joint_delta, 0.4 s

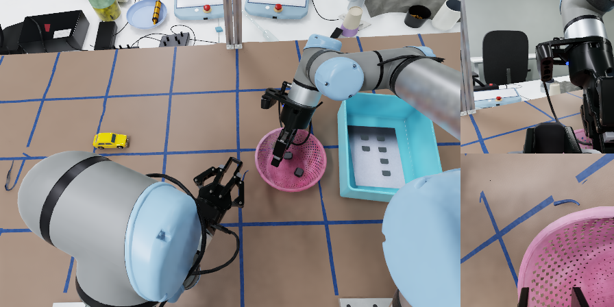R joints 95 -62 91 -86 -71 -62, 468 -112 109, -54 30 -79, 68 -40 -61, 37. L joints -115 -137 -139 94 86 0, 424 5 187, 87 -49 -1, -49 -87 0, 25. Camera 167 -10 806, 42 4 -91, -2 -100 -5

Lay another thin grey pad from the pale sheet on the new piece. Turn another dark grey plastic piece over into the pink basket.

R499594376701573427501 L484502514486516499475
